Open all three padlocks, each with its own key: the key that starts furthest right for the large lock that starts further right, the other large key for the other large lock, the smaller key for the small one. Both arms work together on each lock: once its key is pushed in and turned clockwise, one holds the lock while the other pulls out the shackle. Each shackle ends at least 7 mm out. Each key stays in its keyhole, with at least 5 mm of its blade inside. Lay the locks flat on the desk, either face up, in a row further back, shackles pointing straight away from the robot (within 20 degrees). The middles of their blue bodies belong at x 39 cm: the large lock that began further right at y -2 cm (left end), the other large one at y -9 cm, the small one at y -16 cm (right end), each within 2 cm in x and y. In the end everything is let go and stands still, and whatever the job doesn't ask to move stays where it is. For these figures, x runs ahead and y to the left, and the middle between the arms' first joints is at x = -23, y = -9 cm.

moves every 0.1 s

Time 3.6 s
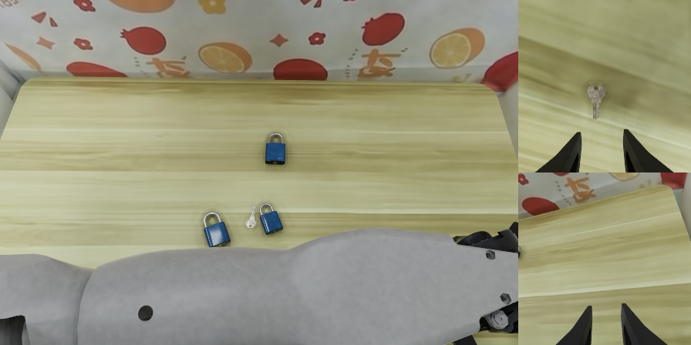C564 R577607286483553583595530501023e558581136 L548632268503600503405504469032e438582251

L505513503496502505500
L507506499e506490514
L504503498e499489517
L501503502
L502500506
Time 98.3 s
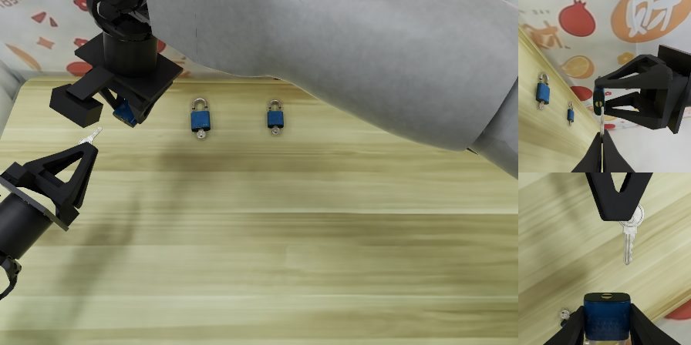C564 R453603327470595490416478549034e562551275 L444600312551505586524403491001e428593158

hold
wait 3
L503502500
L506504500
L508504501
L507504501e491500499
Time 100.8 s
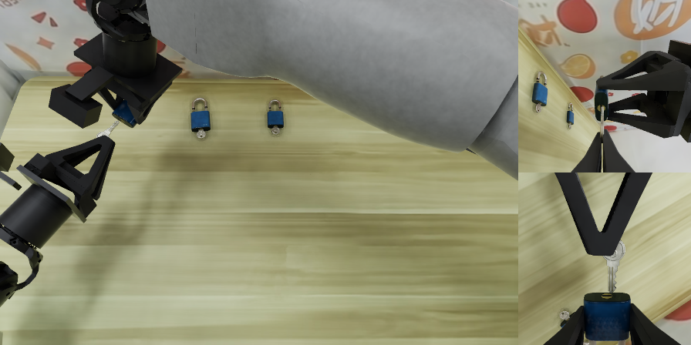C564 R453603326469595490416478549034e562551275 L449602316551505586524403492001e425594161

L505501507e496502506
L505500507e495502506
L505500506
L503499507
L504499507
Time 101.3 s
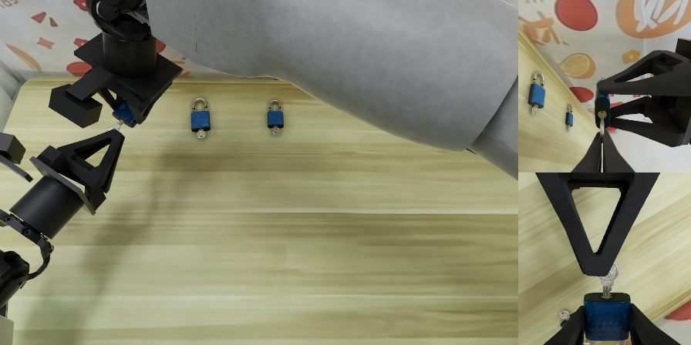C564 R453603327470595490416478549034e562551275 L451603319552506585524403492001e424595164

L504499508
L503499508
L504499508
L504499508
L504499508
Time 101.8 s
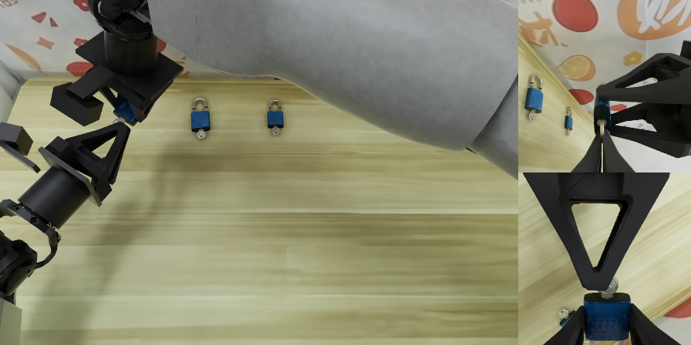C564 R453604327469595491416477549034e562551275 L452603322552506585524403492001e425595167

L505499508e497502507
R499499497 L504499507e496501506
R497499496 L500500500
R495499494 L500500500
R495499494
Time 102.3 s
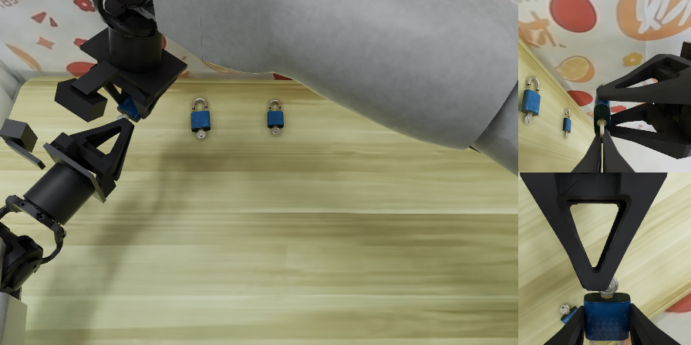C564 R454603329469595492417477550034e562551275 L453603323551505586524403492001e423596168

R496499495
R496499495
R496499496498499498490 L499500499505500508500
R496499496497499495490 L498501497510501517500
R496499496495499491490 L497502497515501528500
R495498496494499489490 L496501500518502533500
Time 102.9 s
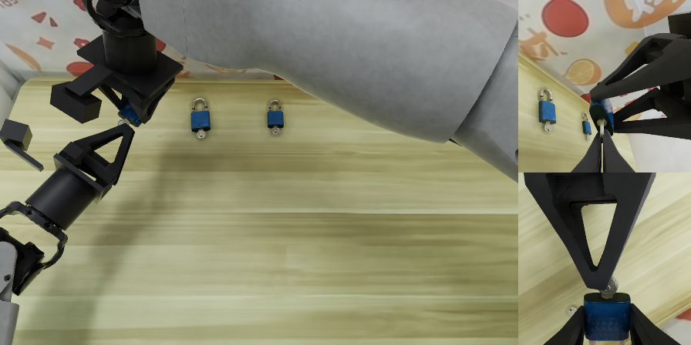C564 R454605327478597486415488551034e558550277 L453605322551506586549416477001e416595167

R496496498493498489490 L496501502519502534500
R495496499494498490490 L495499503518502533500e473497506
R496497499495499492490e482480514 L496498504515501527500e482498505
R497497500496500493490e486477514 L498498503512501520500
R499495500497500496490 L500496503507500510500
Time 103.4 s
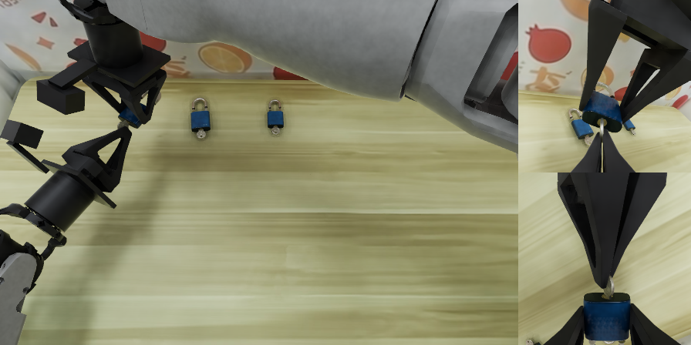C564 R454605327493597477413505550034e550543283 L452606322551506586578455457001e404593169

R497494501 L498497504503500504500
R496496500 L499499502
R498497500 L499498502
R498497500 L500497502
R498497499 L500498502
R498498499 L500498502
R498498499 L500498501
R498498499 L500498502500500500519
R498498499 L500498502500500500519
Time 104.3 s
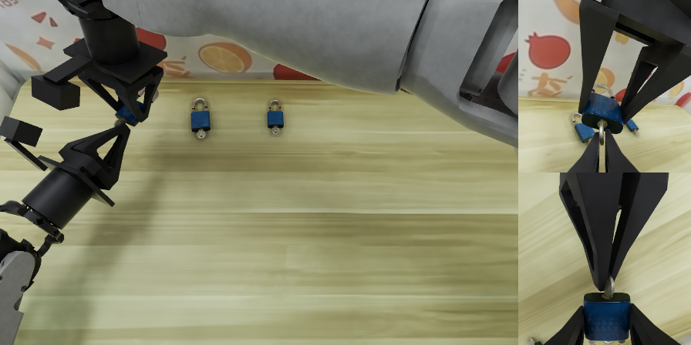C564 R453604327492597476413505550034e549542283 L452605323551506586579457456011e403593169

R498498500 L499498501500500500515
R502500501
R502500501
hold
hold
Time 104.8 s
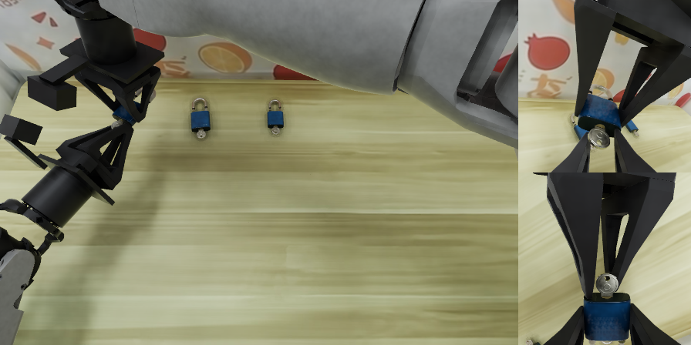C564 R453604327492597476413505550034e549543283 L452605323552506586579457455019e403593169

R500500501500502501490 L496500489500498499520
R499500502500504503490 L492498478501497497520
R491499504500512511490 L494494479503492491512
R487499507500520518490e523513489 L499499483502488487500
R490503507498525522490e530524481 L505502492503484482500
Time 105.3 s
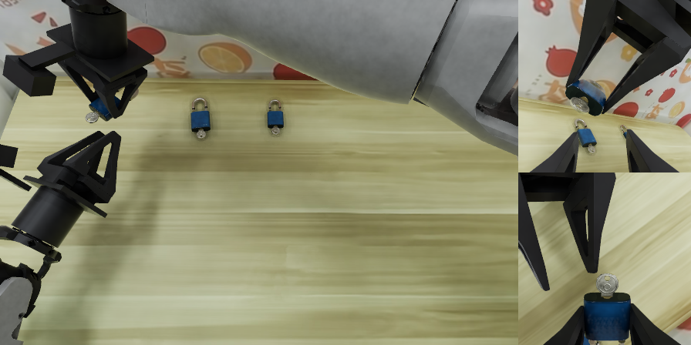C564 R446600327470593479424490564034e553546280 L448602318539497592579449465037e410592161

R493506508498527522490 L506504497504483480500e566503487
R490508506498528523490 L503511503504482479500e565503497
R490510501497524521490 L500513507504481478500e558502504
R494510499498516513490 L499510505503488486500e531502505
R495508500498514512490 L500507516502492490500
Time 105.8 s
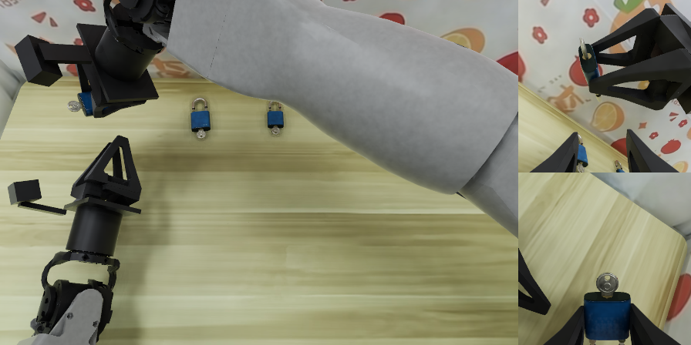C564 R440602329436576495461473588034e562561267 L449607319512486598567428482037e433593160

R491503504499517515490 L495507527502491490500
R494499507501514512490 L493500539503491491500
R502510499499507503490 L503495540502496495500e497510540
R503509499 L504493532e481508531
R502503503e499505495 L497493524
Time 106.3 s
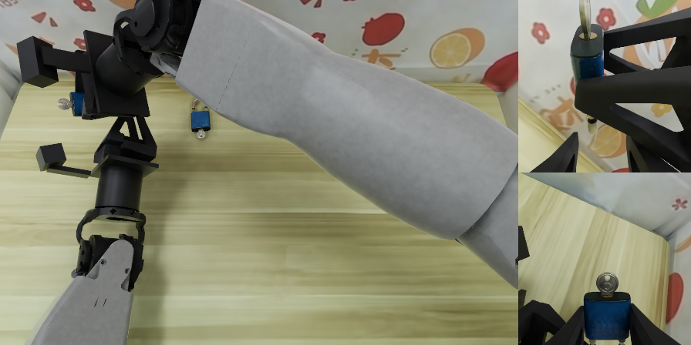C564 R437601330426567505478469593034e563568260 L450608335502484599560422486037e436597174

R503501505 L492495512501500501463
R503504502 L497496504501500500463
R501504501 L501499500501500500477
R502503500 L500501499500500500495
R502502500 L500500499500500500495
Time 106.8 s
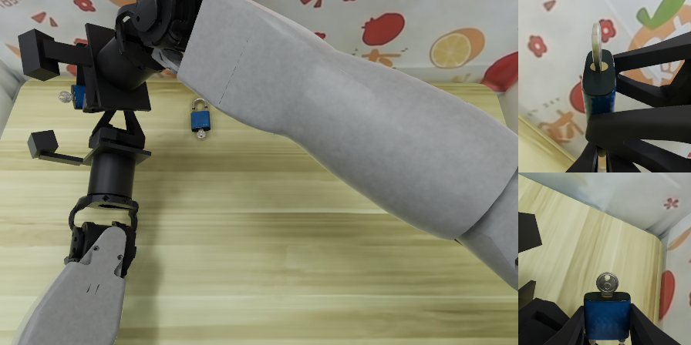C564 R437601331426567507479468592034e563568260 L448606337502482598561422485006e434597177

L500500499500500500495
hold
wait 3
L503502501
L505503502
L505503503e491501505
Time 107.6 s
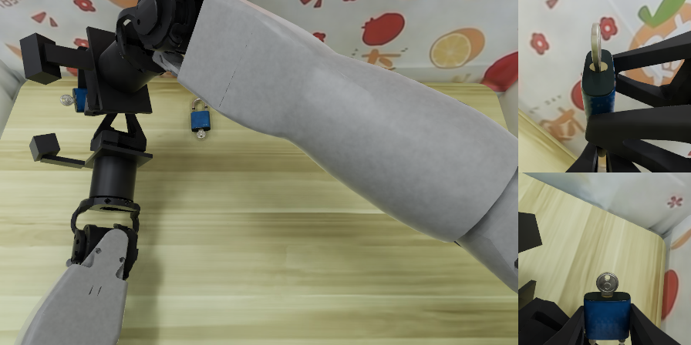C564 R438602331427568506478468592034e563569260 L448607337501483598561422486006e434597177

L507504503e487502506
R498498500 L506503503
R497497499 L501501502
R497497499
R497498499 L502501500
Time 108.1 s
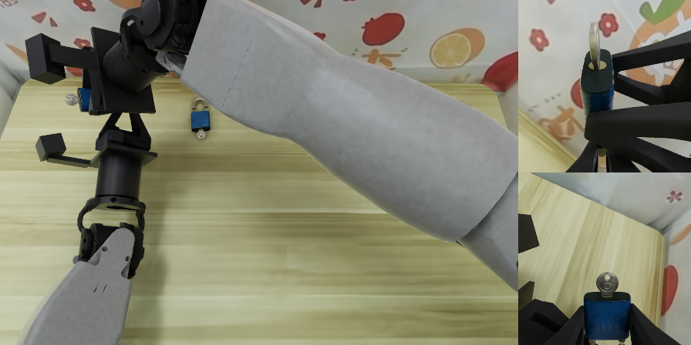C564 R439602331427568507479468593034e563569260 L449608338500483598561422486006e432598178

R497498499 L502501500
R497498499 L502501500
R498498499 L502501500
R498498499 L502501500
R498498499 L502501500
R498498499 L502501500500501501515
R499498499 L502501500500501501515
R499499499 L502501500500500500513
R504504504 L496498500
R507506505 L496498500
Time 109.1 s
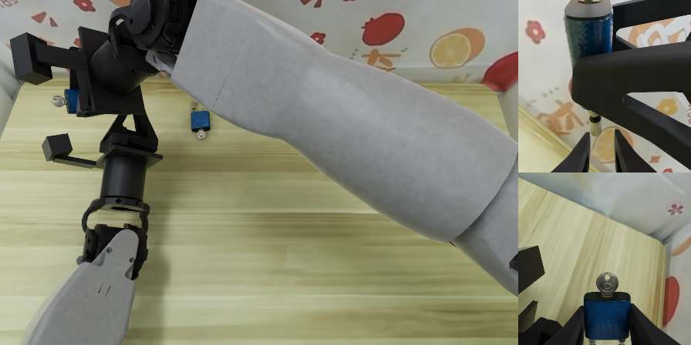C564 R436600329426567505478469592034e562569260 L451609337502483599561422486019e432598178

R506504504 L496498500
R505503503 L497499500
R503502502 L499502488500500500519
L500504475500500500519
R512504504503492495490 L501504464500501500512
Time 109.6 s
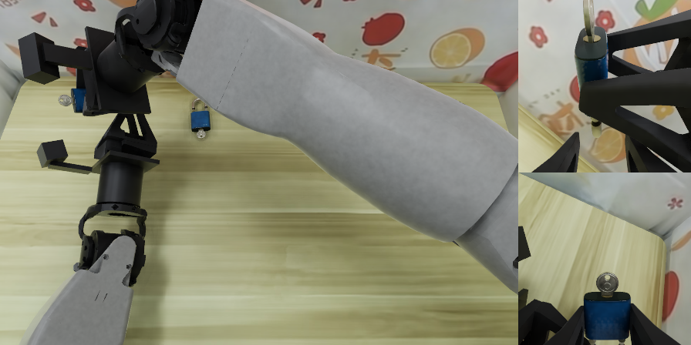C564 R437601330426567505478469593034e562569260 L450608335501482598561422485036e432597176

R525509508505483490490 L502506457
R540511518508476485490 L502505467499502500500
R550510530512474482490 L501498479e489495481
R553510531512472481490 L501498488500502500500e488497490
R549509528512471481490 L501495493
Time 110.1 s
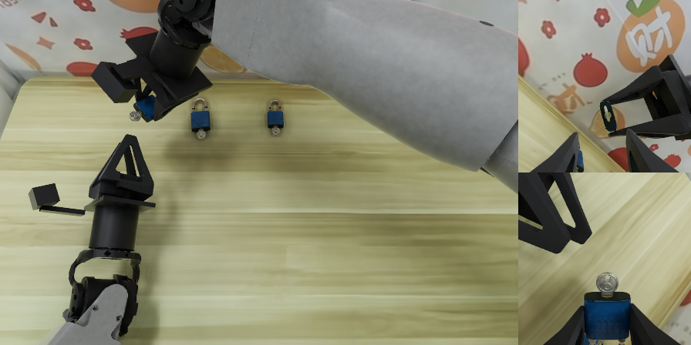C564 R459612335452587485430473566034e566555271 L451610321504483598561422484037e427594163

R545512525511471482490e494477518 L501498493
R543515522511470482490e492483514 L501499493499501500500
R537519517509473484490 L501500493
R535521516508475485490 L501500495
R530521515507479487490 L502500497500501500500
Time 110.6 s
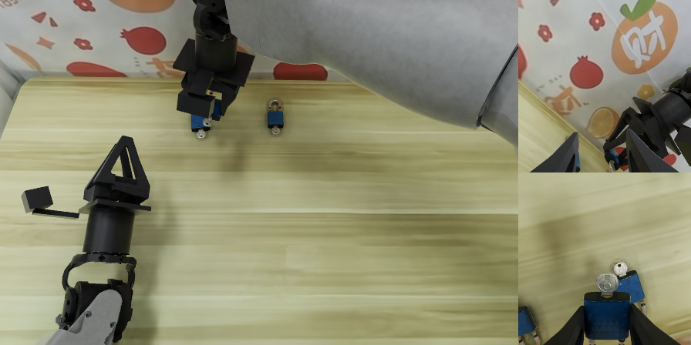C564 R481623342488598484403491521034e564548277 L450608319505482598561422483037e426594161

R526523515507482488490 L502500497
R517524511504487492490 L502500498
R509524507503492496490 L502500498
R501517503501497499490 L502500499
R499512500 L502501499
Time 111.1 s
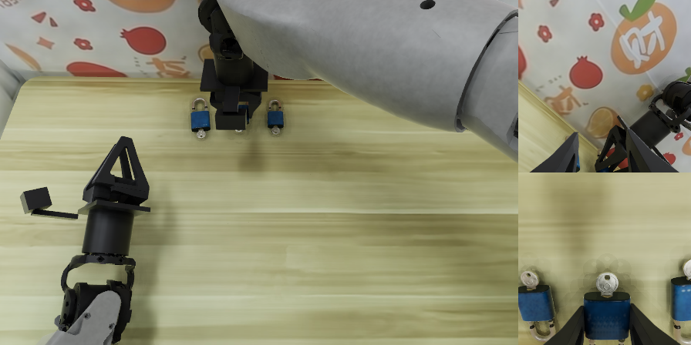C564 R489633346502599490400503504034e561548278 L450608319505482598561422483037e426594161

R496509498 L502501499
R496509497 L502501499
R498505498500499500519
R498503498500499500519e499497502
R499502498500499500518
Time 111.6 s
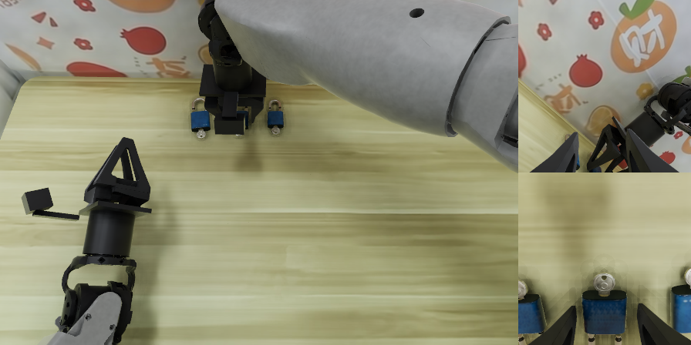C564 R489637345502599489400502503050e560549277 L451608318505483598561422483037e426594161

hold
R499497502
R499496503
R499497502
hold
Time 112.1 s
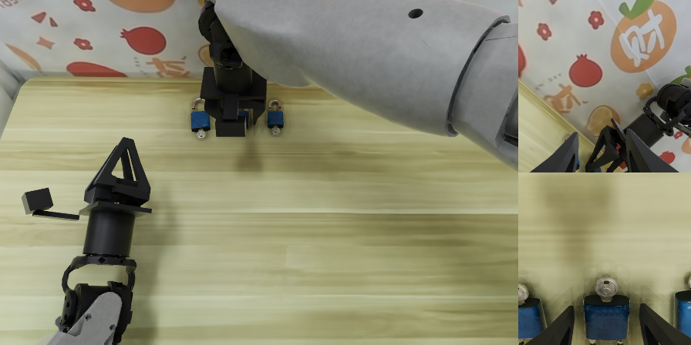C564 R489637345502599489400502503052e560548278 L451608318505483598561422483037e426594161

hold
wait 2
R497489498
R496477498
R483464489
R473458483
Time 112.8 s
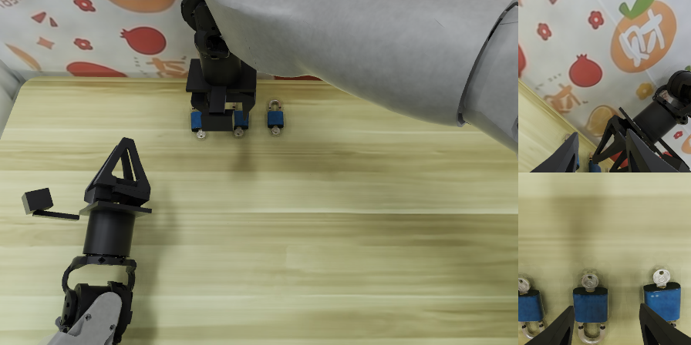C564 R484627342502599489400502503052e561546279 L451608318505483598561422483037e426594161

R459461471
R450467463
R449475463
R452480466
R466486475
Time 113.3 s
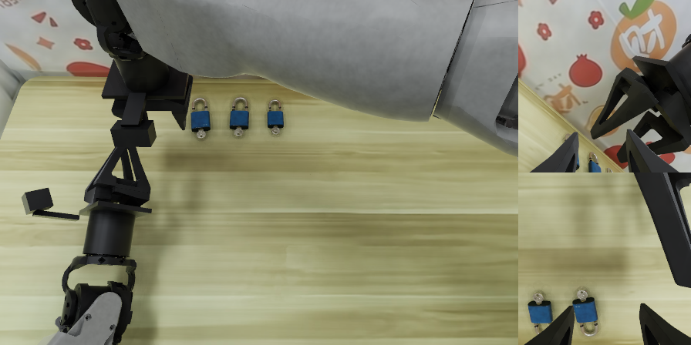C564 R461613327501599489400501502052e556544281 L451608318505483598561422483037e426594161

R476491481
R489496491e495492505
R498499498e499492505
R502498503
R501499503
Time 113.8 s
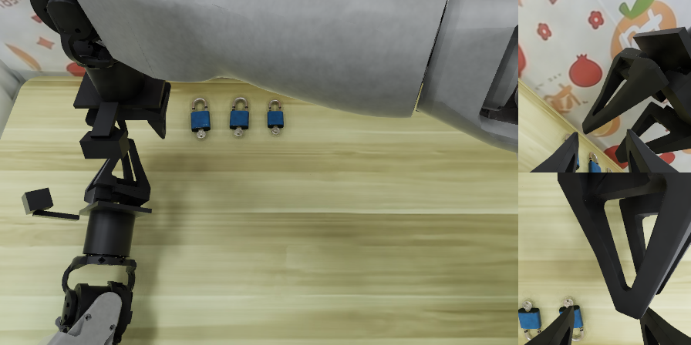C564 R457611323502599489400502502052e553542283 L451608318505483598561422483037e426594161

R502500502
R502501501
R502501501
hold
hold
hold
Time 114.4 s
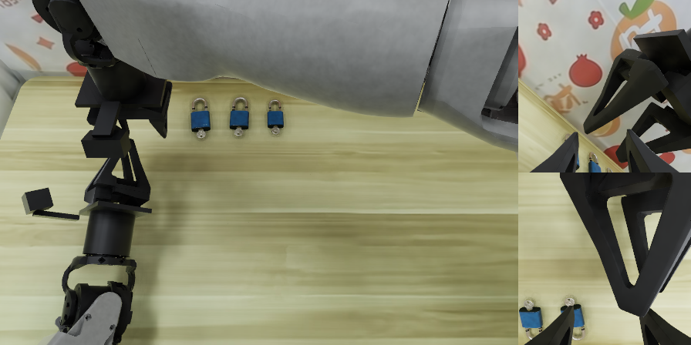C564 R457611323502599489400502502052e553542283 L451608318505483598561422483037e426594161

hold
hold
hold
hold
hold
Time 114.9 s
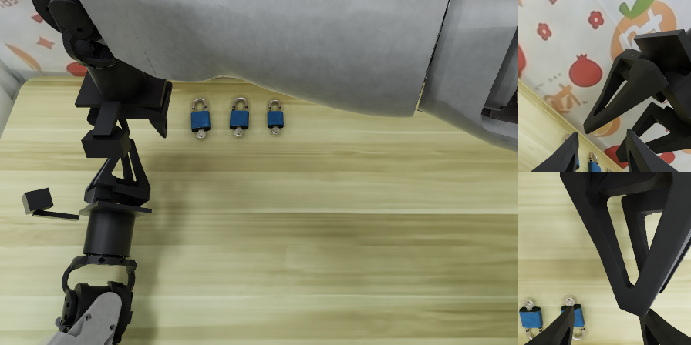C564 R457611323502599489400502502052e553542283 L451608318505483598561422483037e426594161

hold
hold
hold
hold
hold
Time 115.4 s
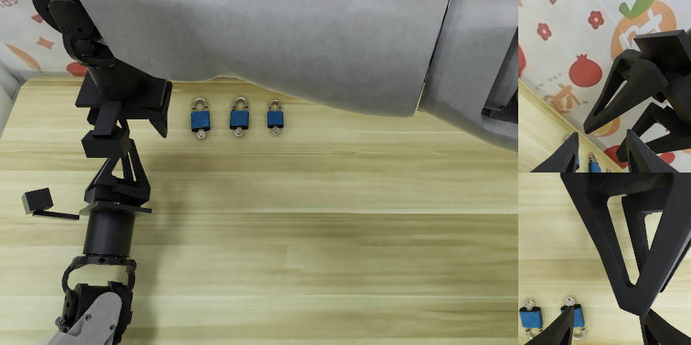C564 R457611323502599489400502502052e553542283 L451608318505483598561422483037e426594161

done
